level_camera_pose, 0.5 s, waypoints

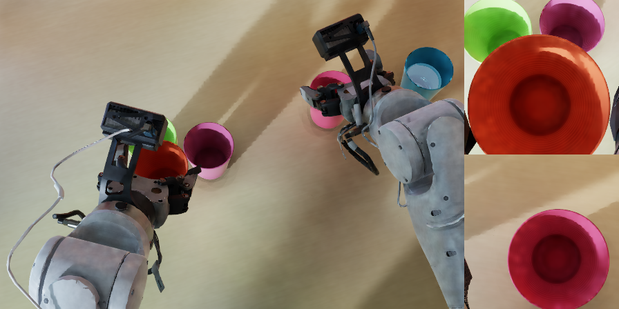R 153 908 469, -34 64 69, 90 0 44, 102. L -93 824 299, 19 64 74, 97 -1 -25, 83. Camera 1037, 0 94 35, 100 0 0
R538727367466564569590500544102 L477706325519564574597499475083

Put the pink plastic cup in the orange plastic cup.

R539739367466564569590500545102 L473706337519564574597499475065
